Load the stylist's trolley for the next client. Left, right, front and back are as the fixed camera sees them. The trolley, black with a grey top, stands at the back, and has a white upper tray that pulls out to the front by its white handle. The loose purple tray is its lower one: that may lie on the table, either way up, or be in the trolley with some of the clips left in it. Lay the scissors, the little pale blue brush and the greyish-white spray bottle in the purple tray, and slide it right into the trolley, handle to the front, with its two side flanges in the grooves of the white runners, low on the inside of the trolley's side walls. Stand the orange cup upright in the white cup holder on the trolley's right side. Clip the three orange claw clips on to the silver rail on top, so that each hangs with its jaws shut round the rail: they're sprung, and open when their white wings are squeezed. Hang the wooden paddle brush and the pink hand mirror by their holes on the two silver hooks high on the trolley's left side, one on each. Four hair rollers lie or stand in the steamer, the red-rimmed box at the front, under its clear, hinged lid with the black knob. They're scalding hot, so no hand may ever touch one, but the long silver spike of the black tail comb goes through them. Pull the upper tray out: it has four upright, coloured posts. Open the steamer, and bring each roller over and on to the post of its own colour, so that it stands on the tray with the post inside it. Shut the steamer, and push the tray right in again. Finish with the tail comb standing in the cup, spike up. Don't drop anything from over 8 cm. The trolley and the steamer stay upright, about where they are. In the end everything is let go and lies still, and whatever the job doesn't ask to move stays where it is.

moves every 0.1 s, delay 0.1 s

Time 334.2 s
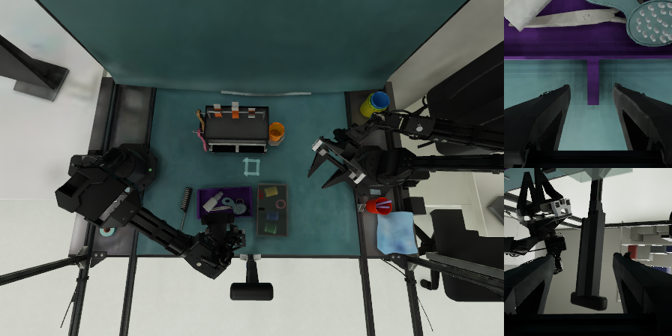C578 R547638272445555437579509439045 L477685237497591541600501506034

R507514506497503494500 L501497500
R506513506498503494500
R506513505498503494500
R506513504497503495500
R506513504497503495500
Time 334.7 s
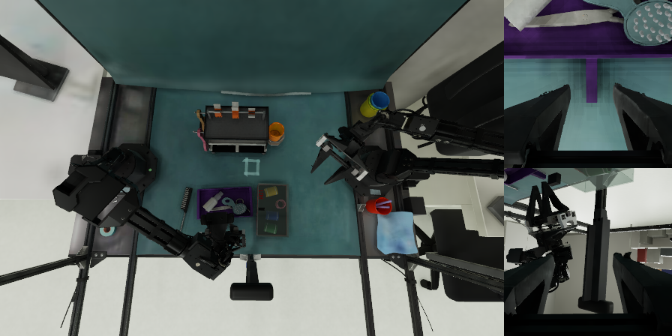C578 R549640275443556440576507435045 L477683237498591540600500505034

R504511502497502495500
R502510500497501496500
R501509499497501496500
R501509499497500496500
R500509499497500496500
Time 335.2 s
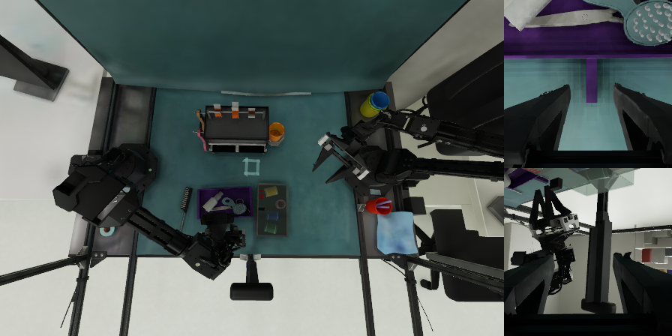C578 R551641276442556441575506434045 L477683237498591540600500505034

R500509500497501496500
R500507499498500497500
R500505500498500497500
hold
hold
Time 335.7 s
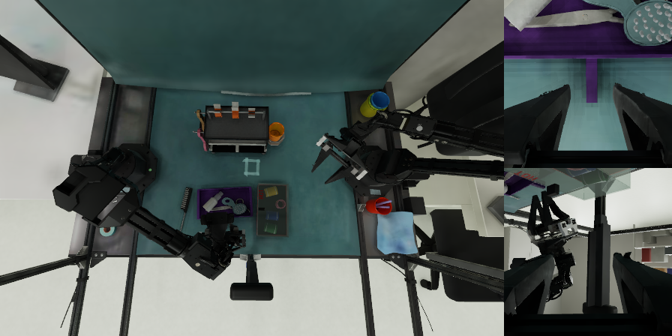C578 R551643276444557439575502434045 L477683237498591540600500505034

hold
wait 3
L500508503
L500514506
L498517507
L498514508
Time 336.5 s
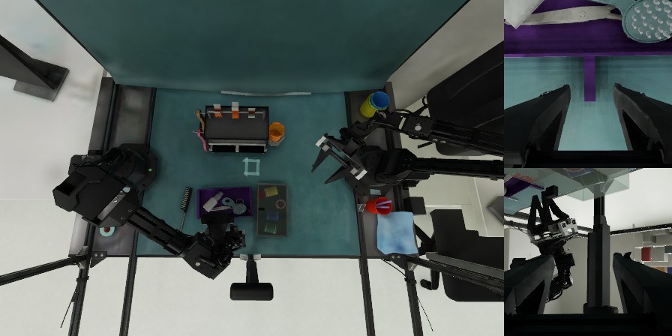C578 R551643276445557439575501434045 L478685237499592539600499504034

L498514510
L498515510
L497516511502498502500
L497517510502498502500
L497518510502499502500
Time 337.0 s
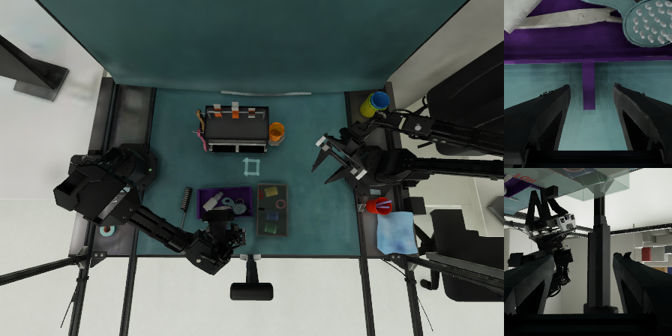C578 R551643276445557439575501433045 L478687238500592539600498504034

L496518510502499502500
L496516509502499502500
L496513508503498502500
L497512508503498502500
L496511507503499502500
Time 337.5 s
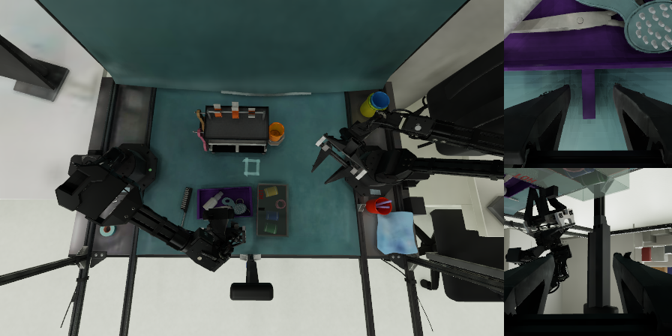C578 R551643276445557439575501433045 L478690239500592538600498504034

L497510506502499502500
L497510506502499502500
L497507505
L498505504
L499502502
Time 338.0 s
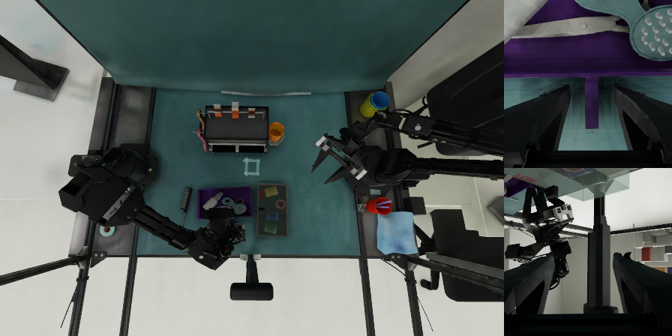C578 R551643276445557439575501433045 L477692241499592540600499505034

hold
hold
hold
L500500500500500500466
L500500499500500500466
L500500499500500500481
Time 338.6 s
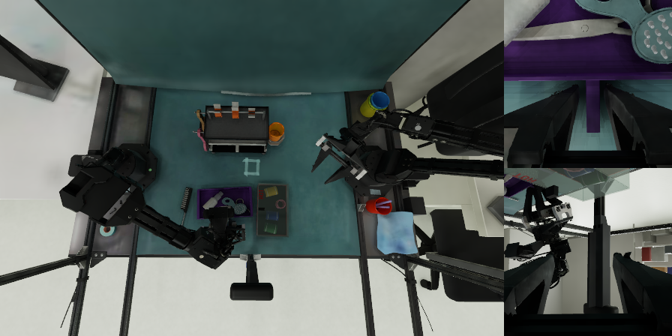C578 R551643276445557439575501433045 L477692241498591540600500505015

L500500500500500500492
L500500500500500500492
L500500500500500500491
L500487502
L500474504
L500471518
L503472530
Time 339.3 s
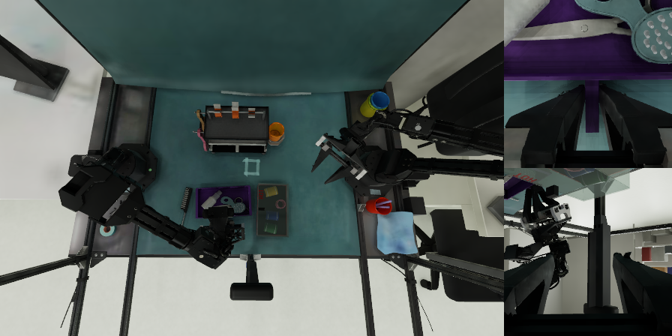C578 R550643276445557439575501433045 L476690242496591542600501506010

L503479531
L503485535499499498491
L501488534
L501490533
L502490523
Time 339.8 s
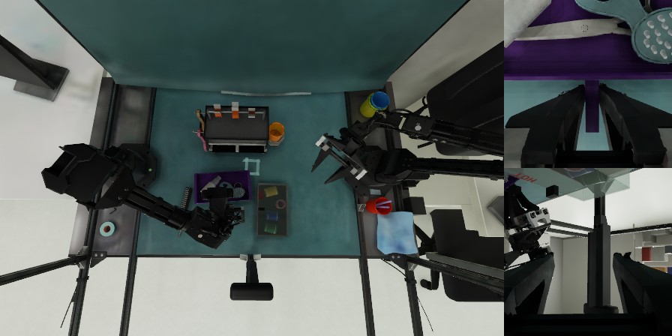C578 R550643276445557439575501433045 L476686257496591541600502507010

L502491518
L502492516
L502492517
L502492515
L503492513
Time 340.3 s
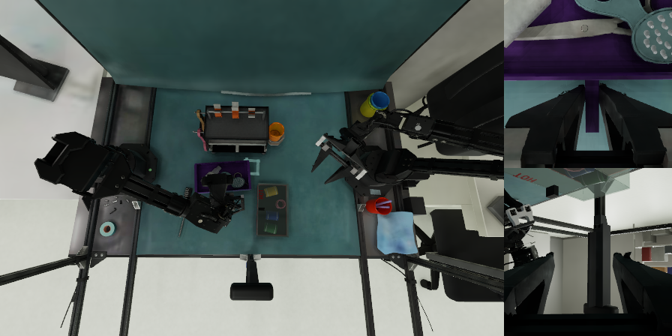C578 R550643276445557439575501433045 L475685266496591541600501508010

L503492510
L502492509
L502492508
L502492508
L502492507
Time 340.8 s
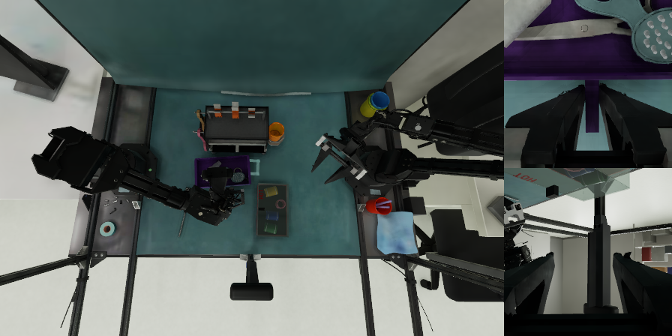C578 R550643276445557439575501433045 L475685270496591541600501508010

L502492504
L503493502
L503493500
L503493500
L503493500
L503493501
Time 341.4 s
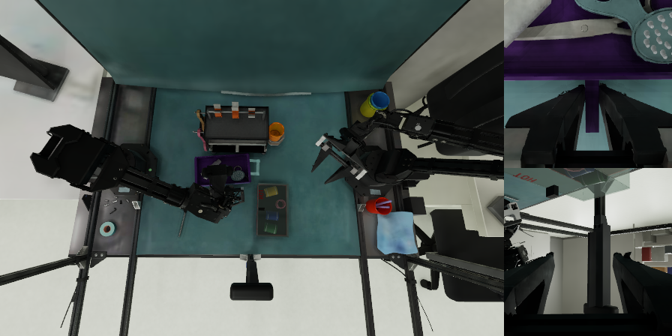C578 R550643276445557439575501433045 L475685271496591541600501508010

L502494501
L501497500
hold
hold
hold
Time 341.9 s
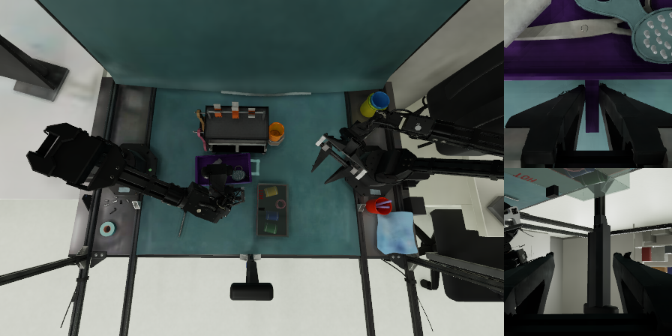C578 R550643276445557439575501433045 L476683272498591540600500507010

L506500502
L513500504500500501491
L520500504
L522503504
L521504502
L521504502
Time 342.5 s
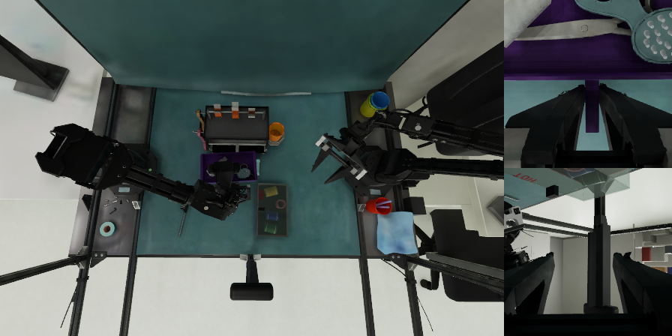C578 R550643276445557439575501433045 L482682273498592540600500506010

L519504501
L516504501
L513504502
L510504502
L509504502
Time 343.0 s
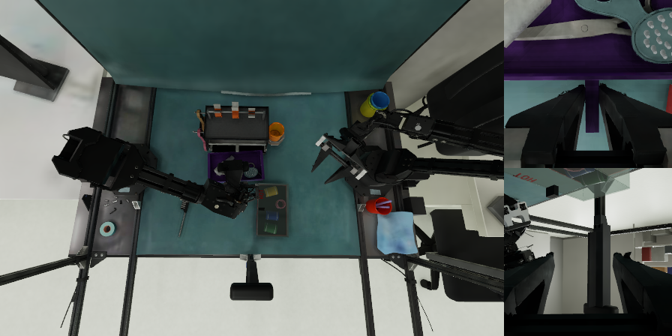C578 R550643276445557439575501433045 L488682274497592540600500506010

L507504502
L507505503501499501491
L507505503
L506505503
L506504503
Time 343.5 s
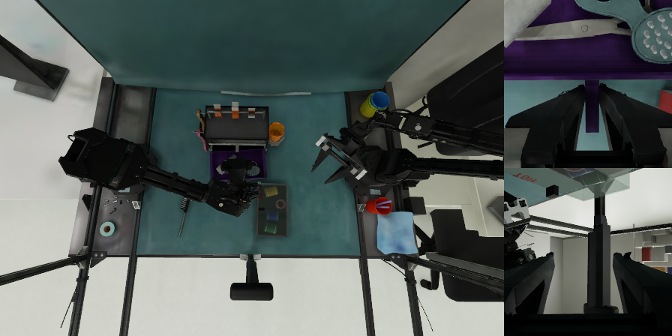C578 R550643276445557439575501433045 L490683276497591540600500507010

L505504503
L504504503
L502505504500501501491
L501504505
L499505506500502501491
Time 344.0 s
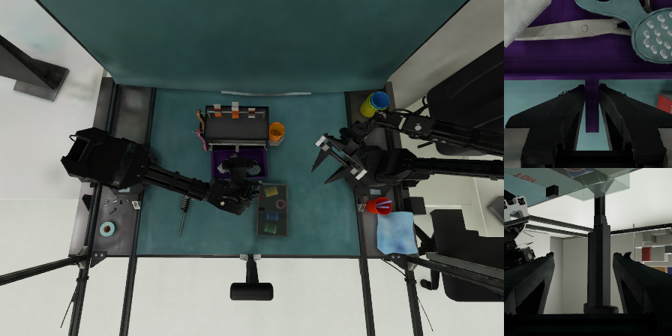C578 R550643276445557439575501433045 L490683277497591540600501506010

L497504505500504500491
L497503505500504500491
L497501504500504499491
L498500504500503499491
L498501504500503499491
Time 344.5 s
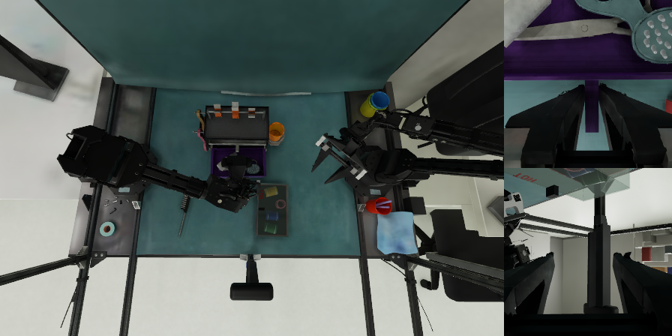C578 R550643276445557439575501433045 L489684279498591541600501501010

L498500506500503499491
L498500508
L499500512
L500499514
L500499512
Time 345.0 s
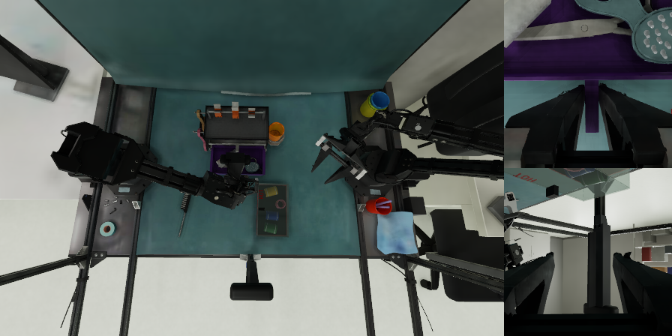C578 R550643276445557439575501433045 L488685282500591541600501498010

L500499509
L501498507
L501498508
L501499509
L501499509500499500491
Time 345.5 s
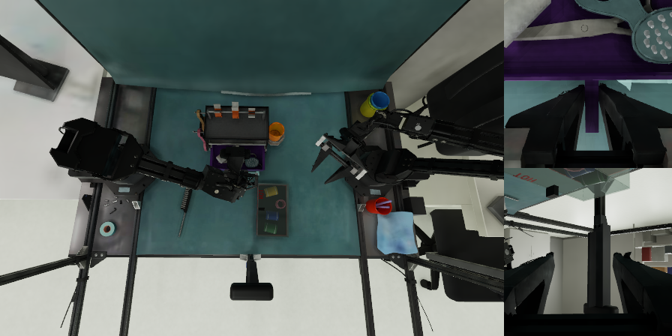C578 R550643276445557439575501433045 L488685286500591541600501498010

L501499506
L501499503
hold
hold
hold
L501499500500499500517
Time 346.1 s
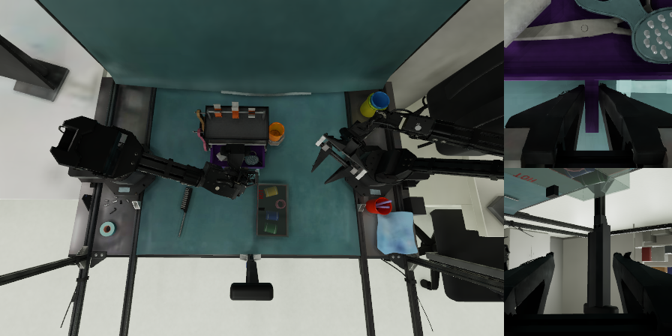C578 R550643276445557439575501433045 L488685288500591541600501499010

L501499500500499499517
L501499500499500499513
hold
hold
L499502499
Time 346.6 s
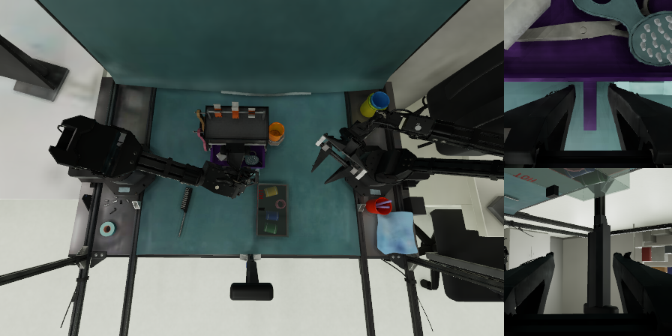C578 R550643276445557439575501433045 L488684288500591541600500499026

L499502499
L500502512507500500500
L500501525515500500500
L499502530520499500500
L498505530523500501500
L497505528523500502500
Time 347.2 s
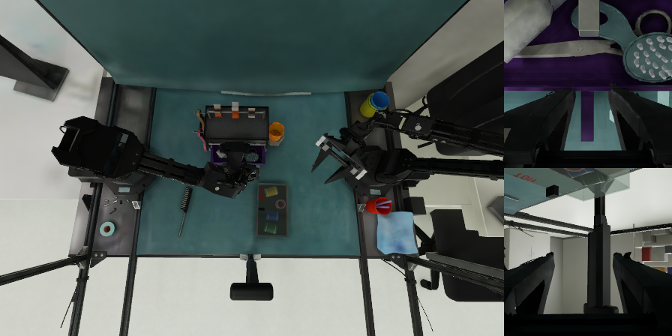C578 R550643276445557439575501433045 L489683296502584555600498500026

L497505523521501502500
L497505517516501502500
L498505513510501502500
L498506510506501503500
L497506510504501502500
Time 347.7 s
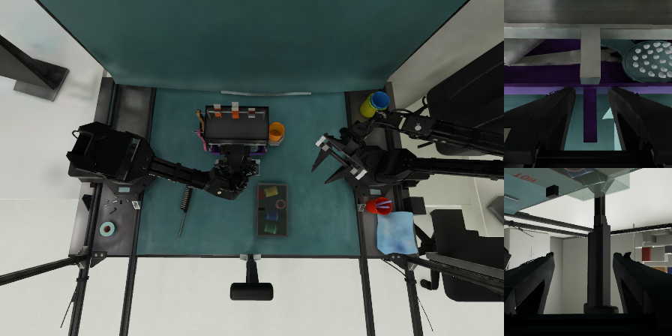C578 R550643276445557439575501433045 L489682304502569572600498500026

L497506510503500502500
L497505512503499502500
L497505513503499502500
L497506512503499502500
L497506509502499502500
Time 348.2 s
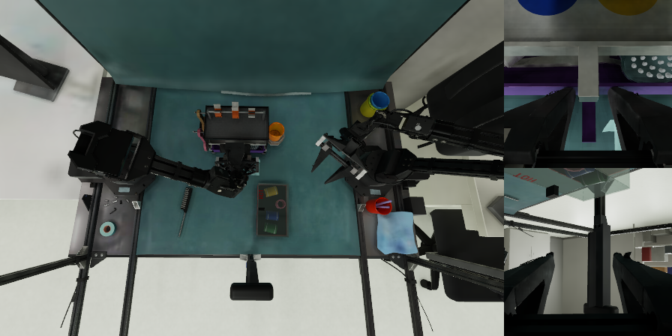C578 R550643276445557439575501433045 L489682307502567574600498499026

L497506506
L497507505
L497506504
L496506504
L496507504
L498505503
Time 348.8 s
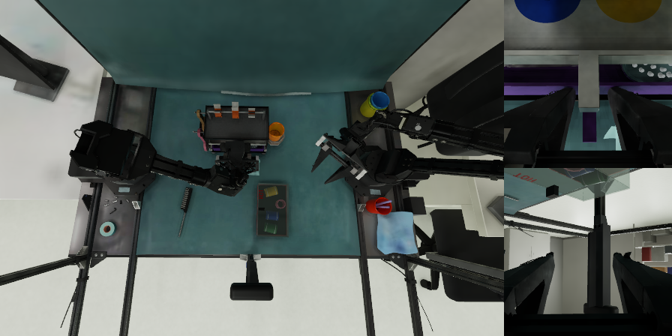C578 R550643276445557439575501433045 L489683308501567575600499499026

L498503503
hold
hold
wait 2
L500488487501500500510
L499477475501500500510
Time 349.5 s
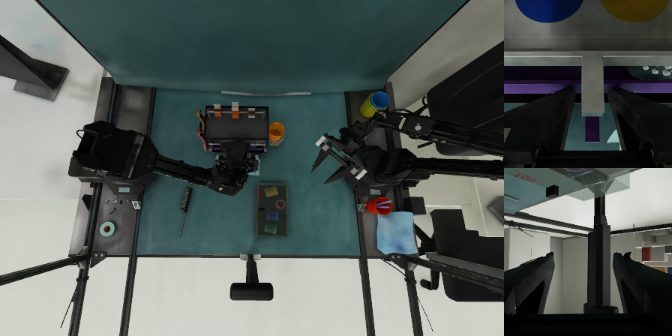C578 R550643276445557439575501433045 L488684309500566575600500500028

L502463465500501499506
L505451459499503498500
L506439464499502497500
L504433470500502497500
L504452481500501497500
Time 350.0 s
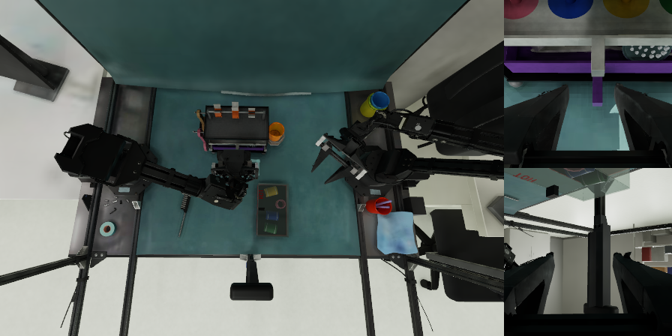C578 R550643276445557439575501433045 L487669299497564577600503501036

L503474487499502497500
L504488491498502497500
L504490492498502497500
L504491492498502498500
L504491492498502498500
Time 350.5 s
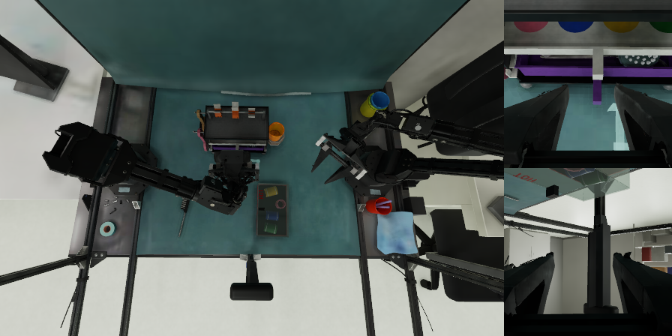C578 R550643276445557439575501433045 L487661297497563577600502502036

L503492493499502498500
L502495495
L501498497
hold
hold
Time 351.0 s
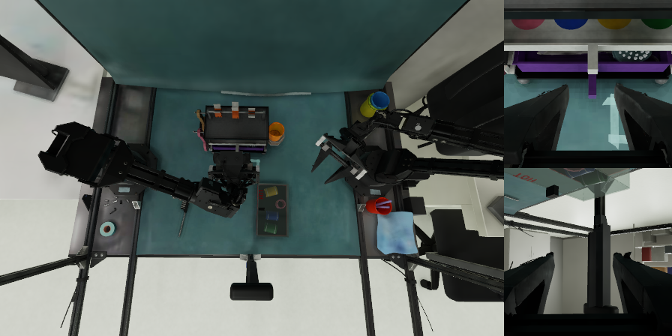C578 R550643276445557439575501433045 L488659295500564577600500500036

hold
L500507509
L501513517
L500512515
L498514519
L498515519
L497517519
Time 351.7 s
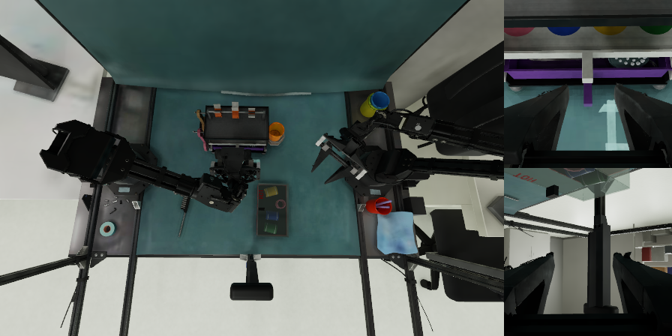C578 R550643276445557439575501433045 L489662298502565576600499498036

L497514515
L497513513
L496513512
L496514512
L496514512
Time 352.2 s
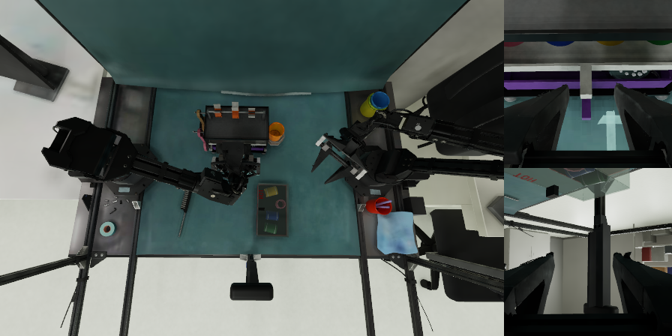C578 R550643276445557439575501433045 L489664303503565576600498498036

L497514512
L496515512
L496515511
L496513509
L496511507
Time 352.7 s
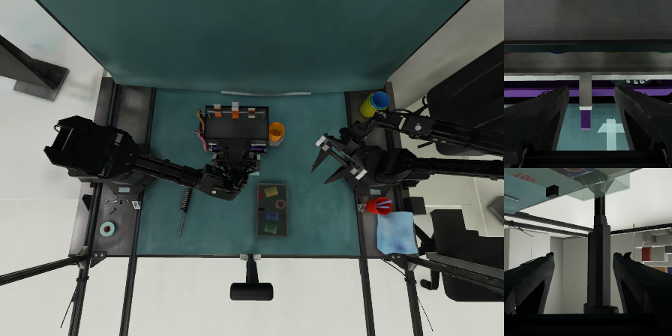C578 R550643276445557439575501433045 L489666305503565576600498498036

L496510505
L495510505
L495510505
L497508504
L498505502
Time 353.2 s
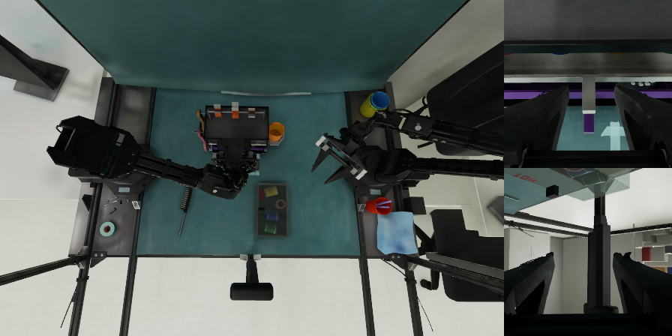C578 R550643276445557439575501433045 L489668307501564576600499499036

L498503501
L500500500
hold
hold
L500500500500500500464
